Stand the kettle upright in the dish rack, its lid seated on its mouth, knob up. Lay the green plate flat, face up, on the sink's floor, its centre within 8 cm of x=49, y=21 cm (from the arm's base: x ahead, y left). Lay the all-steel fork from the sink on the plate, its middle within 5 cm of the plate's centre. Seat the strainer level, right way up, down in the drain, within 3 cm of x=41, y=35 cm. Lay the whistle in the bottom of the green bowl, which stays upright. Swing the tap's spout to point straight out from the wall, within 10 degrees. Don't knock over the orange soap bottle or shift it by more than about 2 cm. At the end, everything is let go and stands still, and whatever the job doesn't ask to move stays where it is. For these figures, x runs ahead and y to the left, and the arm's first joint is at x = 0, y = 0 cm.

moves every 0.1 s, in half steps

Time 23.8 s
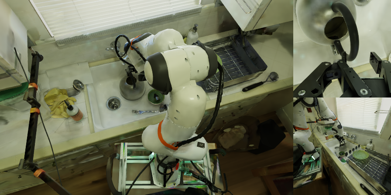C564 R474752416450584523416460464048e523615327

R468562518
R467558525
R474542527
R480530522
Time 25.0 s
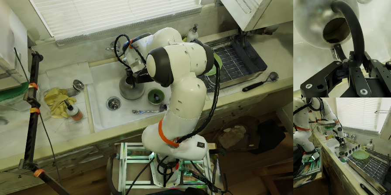C564 R470759418449583524416460463019e525620336

R498510501
R498510501
R497510499
R497510499
R497510499
R497510499
R499482498
R499456496
R488452468497490499490
R478448440496482499490
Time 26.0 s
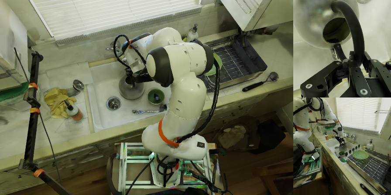C564 R468759418449583523417459462019e524620335

R476446428496478499490
R474446411496476499490
R475448403495472498490
R473450397495470498490
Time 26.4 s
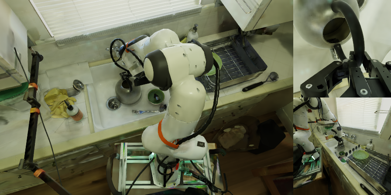C564 R463758408446583515423458453019e522617331

R466454395497468497490
R460458397499468496490
R459462404501468497490
R450464410504468499490
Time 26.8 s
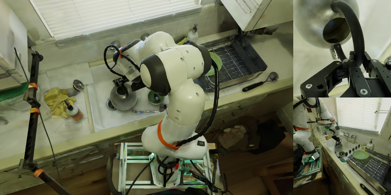C564 R455757396445583506430457443019e519614327

R446466415504468499490
R444468422504468501490
R446472428504470501490
R453476436504474501490
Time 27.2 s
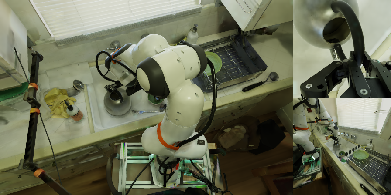C564 R445757386444583499439458433019e517614325

R461478446504478501490
R471480455504482501490
R481480466504486499490
R492490479502490499490
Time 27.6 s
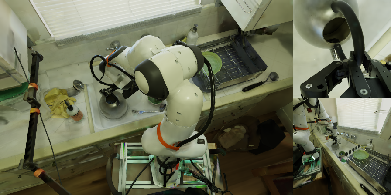C564 R439757380444583495445458428019e515614325

R500498487502494499490
R505502492
R505506496
R503506497
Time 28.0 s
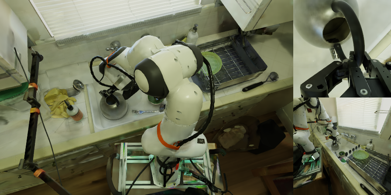C564 R439758379444583495446459426019e515614326

R501506496
R500510494
R500510494
R499508492
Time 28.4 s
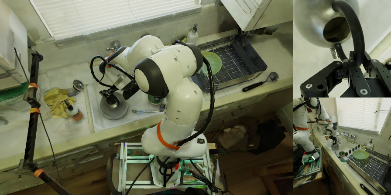C564 R439759380444583495446460426019e515615326

R498508490
R498508490
R498508490
R498508490
R498508490
R498508490
R498508490
R498508490
R498508490
R500508489
R500508489
R500508489498498501531
R500508489498498501531
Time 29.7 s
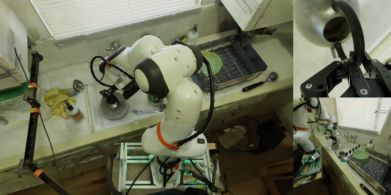C564 R439759380444583495446460426023e515615327

R500508489498498501530
R499504492500500500523
R499496498500500500515
R501490502502500499506
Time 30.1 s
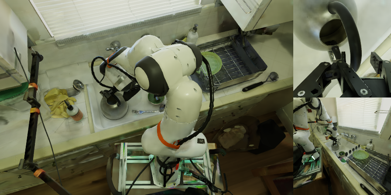C564 R439761378444582494447458426050e515616328

R501490504
R503492503
R504492501
R506494500
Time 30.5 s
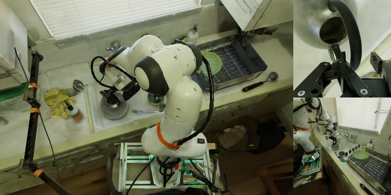C564 R439760379444582494447459426050e515616328

R506494498
R505496496
R504498494
R523472494
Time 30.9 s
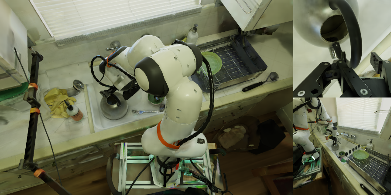C564 R439759379444583495447459425050e515615326

R541446496
R555414499497504499500
R567394503496506499500
R585412505495510498494
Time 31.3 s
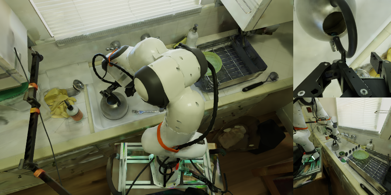C564 R444749381443582497446460426049e515610316

R600440506493514498494
R610466505490516497495
R589486499490512497500
R588492502489512500495
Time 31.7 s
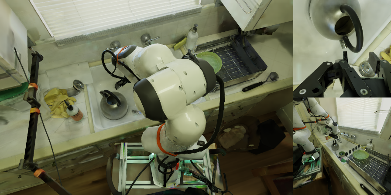C564 R457743384444583500440460431043e516606304

R586492503489512500495
R594490508489514500500
R579490505489512500500
R579488505490512502500
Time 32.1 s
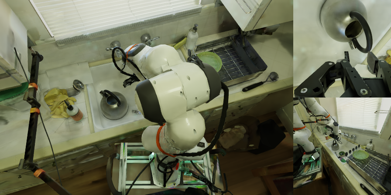C564 R469741386444583502436458436039e518606301

R583488506490514502500
R594486508489514500500
R578490504491512499500
R579490505489512500492
